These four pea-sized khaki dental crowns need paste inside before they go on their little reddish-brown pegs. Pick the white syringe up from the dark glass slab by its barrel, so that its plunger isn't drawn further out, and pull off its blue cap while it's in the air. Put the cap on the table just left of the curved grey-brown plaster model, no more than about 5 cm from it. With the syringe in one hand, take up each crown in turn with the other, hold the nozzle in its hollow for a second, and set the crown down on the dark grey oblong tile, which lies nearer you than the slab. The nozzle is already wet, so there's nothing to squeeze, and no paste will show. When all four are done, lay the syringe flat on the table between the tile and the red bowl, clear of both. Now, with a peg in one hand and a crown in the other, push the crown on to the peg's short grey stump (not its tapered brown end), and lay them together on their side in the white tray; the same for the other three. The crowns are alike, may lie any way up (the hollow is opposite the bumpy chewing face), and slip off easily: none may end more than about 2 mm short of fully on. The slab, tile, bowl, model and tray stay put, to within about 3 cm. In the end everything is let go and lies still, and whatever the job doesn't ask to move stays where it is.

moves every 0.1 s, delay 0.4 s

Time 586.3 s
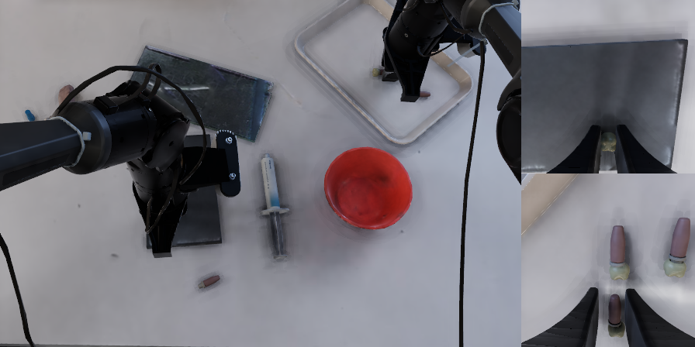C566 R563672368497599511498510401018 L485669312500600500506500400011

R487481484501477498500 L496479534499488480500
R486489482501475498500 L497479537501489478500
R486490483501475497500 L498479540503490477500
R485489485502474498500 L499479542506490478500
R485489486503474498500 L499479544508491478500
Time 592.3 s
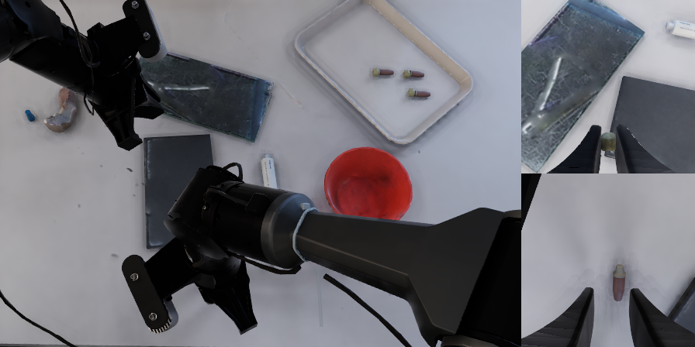C566 R499670287501600498454502589024 L480652340549586514531498405010

R499502505
R499500505
R499500505
R499500505
R499500505
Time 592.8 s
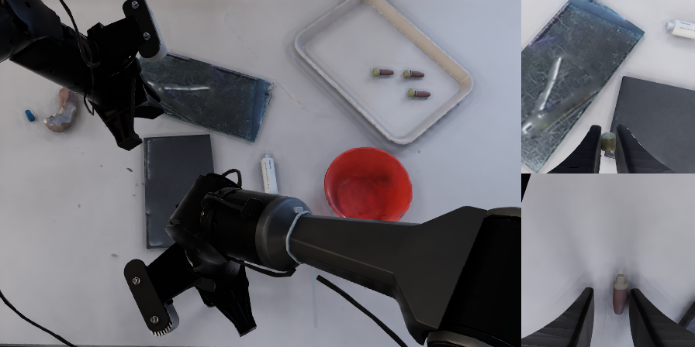C566 R499673287501600498454502589024 L480652340549586514531498405010

R499500505
R499500504
R498500503
R498500503
R498499503
R498499503501500501476
R499499503501500501476
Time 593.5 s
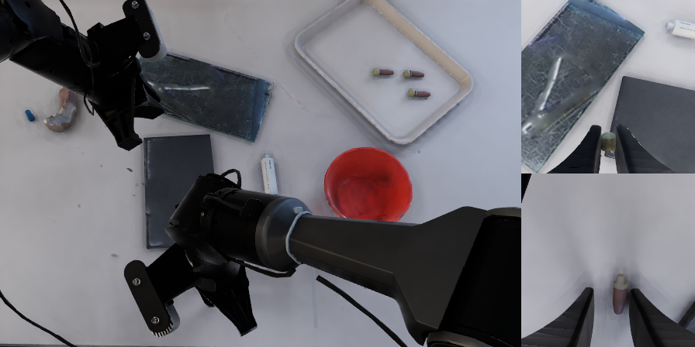C566 R499673287501600499452502588024 L480652340549586514531498405010

R500500502500500501490
R501500501500500500493
R501500500500500500493
R501499500499501500493
R501485501
R501471501
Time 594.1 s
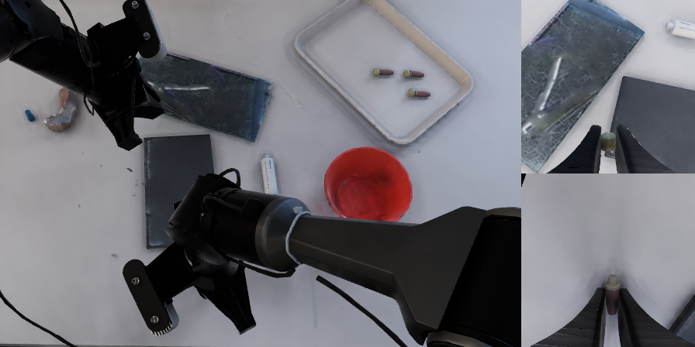C566 R498673287500600500452500588008 L480652340549586514531498405010

R504468515496505504493
R508469527493509508493
R507479524493508507493
R507484526493509509493
R508485530493510511493
R507486529493509511493
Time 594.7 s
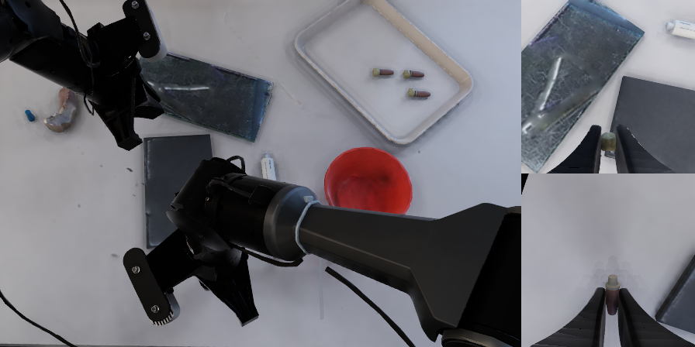C566 R500667292497600497456502590008 L480652340549586514531498405010

R509484533494510512493
R510484534495510513493
R510485533495510513493
R512485534497509513493 L509498502502502498500
R513484534498509514493 L518495504503504496500
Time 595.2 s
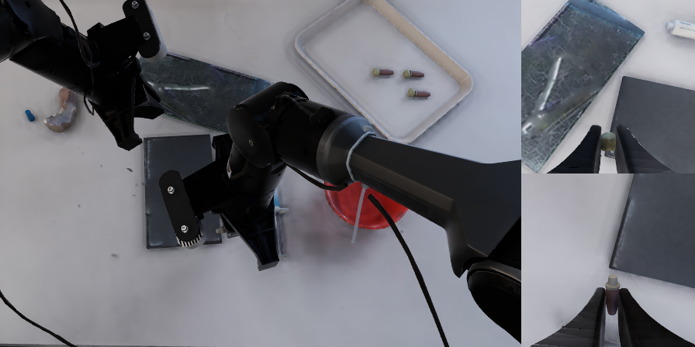C566 R504663303485598490467505594008 L480652340549586514531498405010

R515484535498509514493 L525493505505505494500
R516484535499509514493 L534490506506507492500
R517483535500509513493 L540488506508508491500
R518483534501509513493 L543487507509509490500
R512486524501506510493 L532490506507506492500
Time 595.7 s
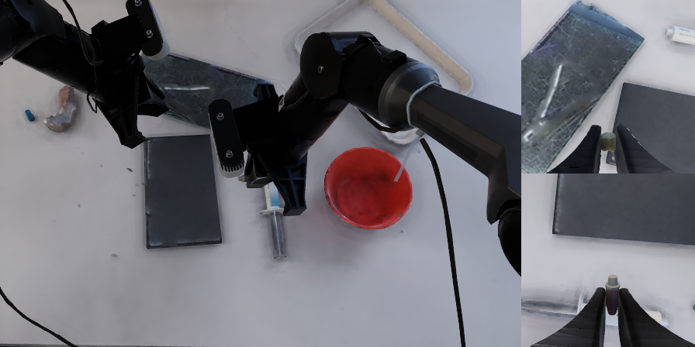C566 R510659319467594490481503598008 L482651341551585515530498405010

R514486523502506510493 L532489505507506492500
R516484525503506511493 L535487506508506491500
R521482530504507512493 L541485506510507490500
R515485523503506509493 L532488504508505493500
R511487517502504507493 L531488503507505493500
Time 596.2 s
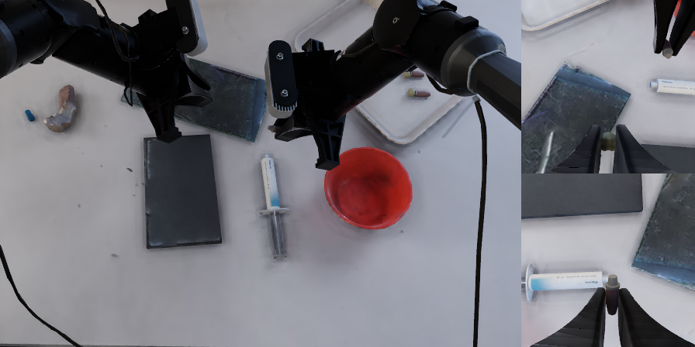C566 R518654334452588498495499600008 L497647343564576515519503402010

R507488512501503506493 L529488503507504493500
R506489511502502506493 L530487503507504492500
R506489510502502506493 L527489502507504493500
R504490508501501505493 L522491502506503494500
R501492505500501504493 L518495502504502496500
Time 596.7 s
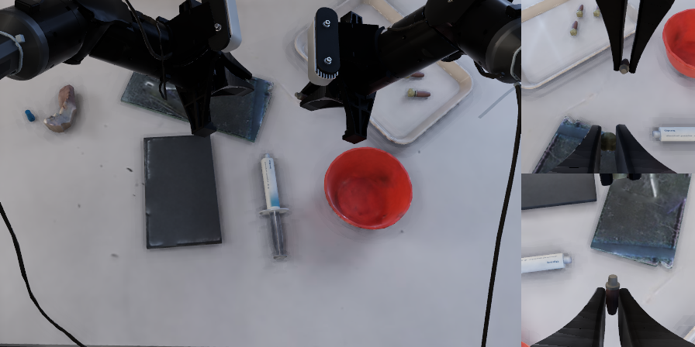C566 R526650343444582507505494600008 L510642344573566516512511401010

R498493502 L515498502503501498500
R496494500 L513500502
R496494500 L512501502502500499500
R496494500 L511501502
R497495499 L511501502
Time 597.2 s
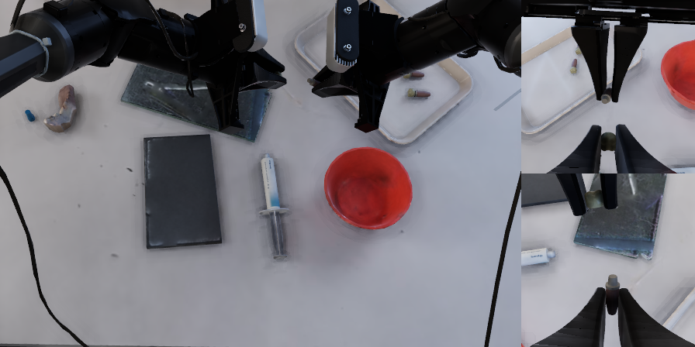C566 R529649346441580511508492599008 L518639345579559517508517402010

R498497499 L510501502502500499500
L507500502
L505500501
L503499501
L503499501
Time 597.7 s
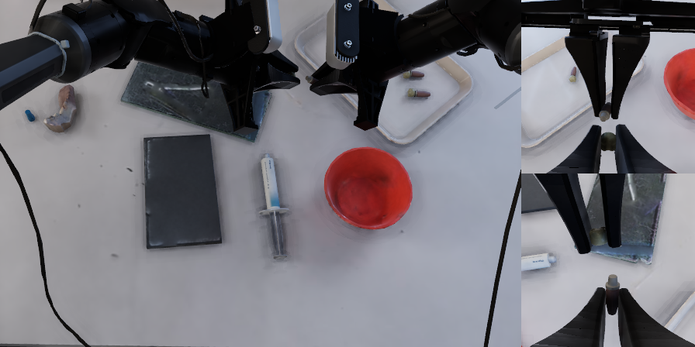C566 R528647346440579510508493599008 L522640345579558517508518402010

L502499501
L502499500
hold
hold
hold
hold
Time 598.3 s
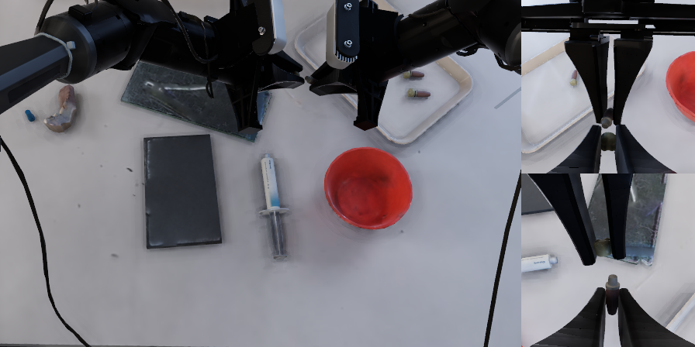C566 R528647346439579510508493599008 L523640346580558517508519402010

hold
L502501500
L504503500
L505504501500501500500
L506506502
L504505502
L502503501
hold
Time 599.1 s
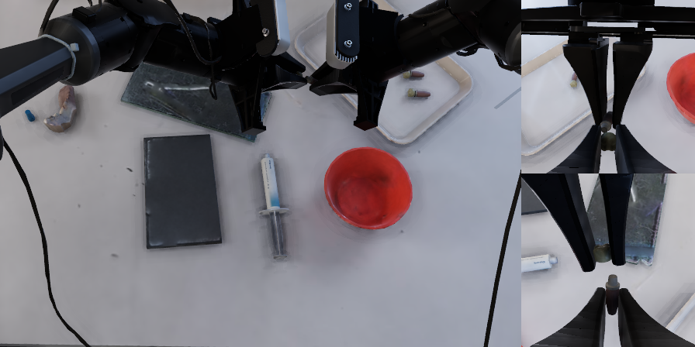C566 R528647346439579510508493599008 L524640345580558518508519402010

hold
hold
hold
hold
hold
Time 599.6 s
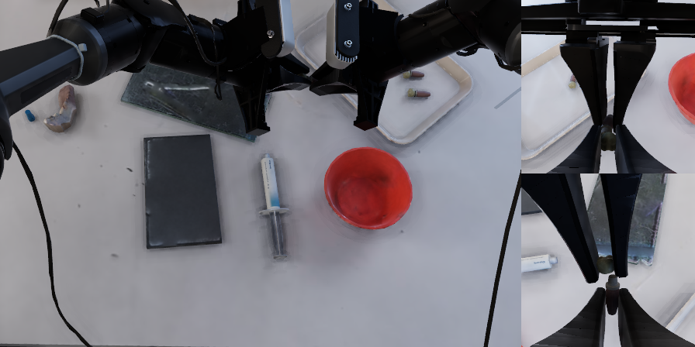C566 R528647346439579510508493599008 L526641346580558517507519402010

hold
L501501500
L503502500500501500500
L503502500
L503502500
L502501500
L502500500
L502500501
hold
L501501500
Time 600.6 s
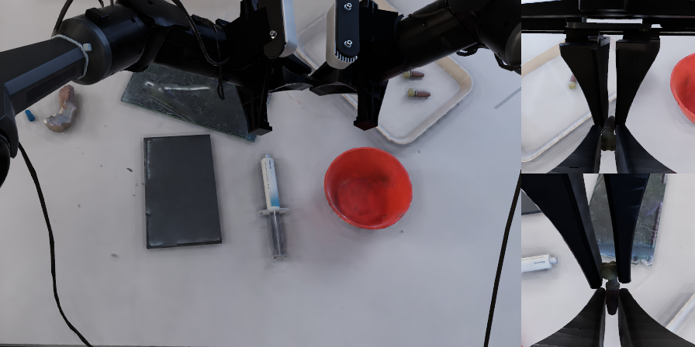C566 R528647346439579510508493599008 L526642346580558517507519402010

L501501500
L502501500498504500500
L502501500495507501500
L501502500493510501500
R498500499 L500502498491511501500
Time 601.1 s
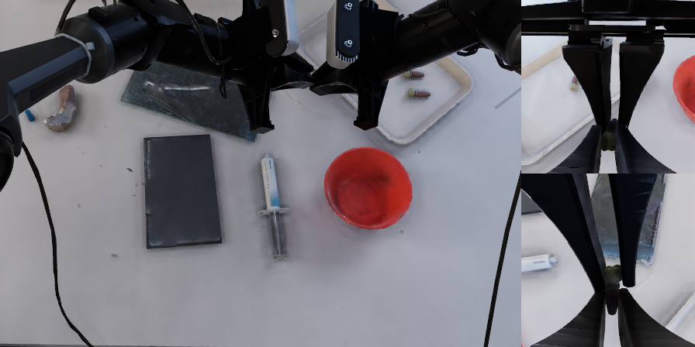C566 R528647346439579510508493599008 L527642347580557517507520402010

R498500499 L499502497493507501500
R498500499 L498502497496504501500
R498500499 L498502498
R498500499 L498502498
R498500499 L498502498
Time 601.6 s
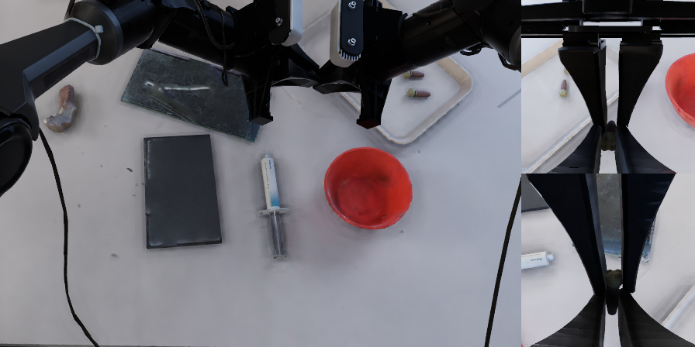C566 R529647347439579511509493599008 L529643348581558504496513401010

L498501498
L498501499
L499501499
hold
hold
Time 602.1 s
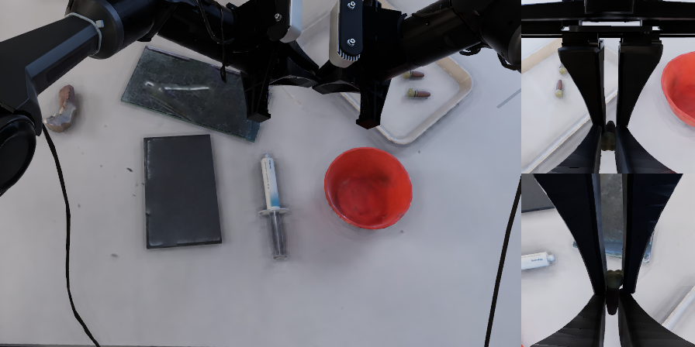C566 R529647347439579511509493599008 L529643348581558503495512401010

hold
L500501500500500500519
L500500500500500500519
L490493500500500501511
L480485499
R502500501 L469481495500500503500
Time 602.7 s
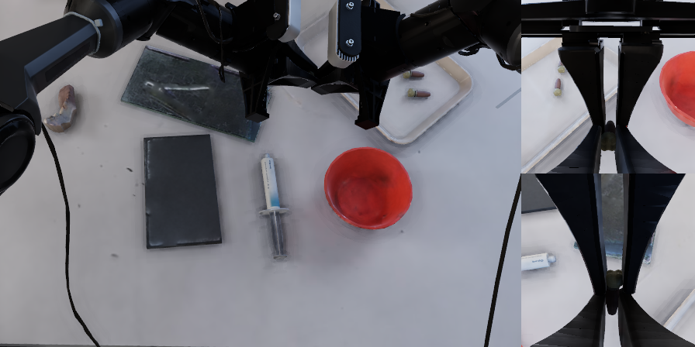C566 R529647347439579510508493599008 L528643347581559502494512401014

R502500501 L460478492501500505500
L462481490501500505500
R507505502500499496493 L462486486501500507500
R513510504499499493493 L461490483500500509500
R516514505499499490493 L462491483500500509500
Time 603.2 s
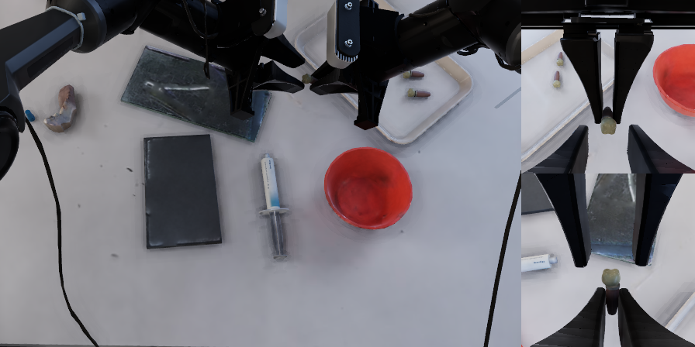C566 R528647346439579510508493599008 L522640347579561501493511401028

R525521507497499486493 L461492481500500510500
R532525509497499483493 L460493480500499510500
R533524509497499483493 L463494481500499509500
R538524510497500482493 L469495483500499507500
R541523512497501480493 L473496485500499506500
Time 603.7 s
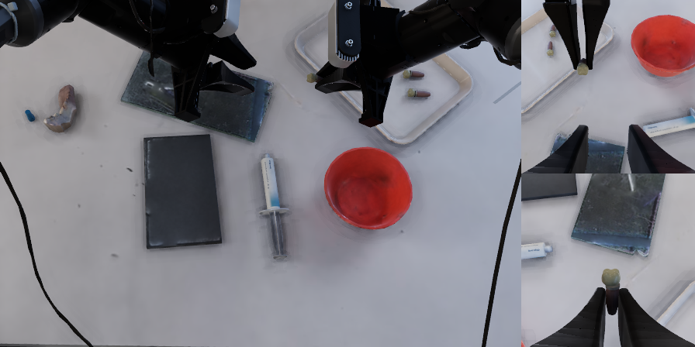C566 R531649348444582510505492600008 L507636341572569501492510401028

R538520512498501482493 L479496488500499505500
R540519513498502482493 L487497492500500503500
R543518514499502481493 L494497495
R541516513499503482493 L497497497
R539514512500503483493 L498497498
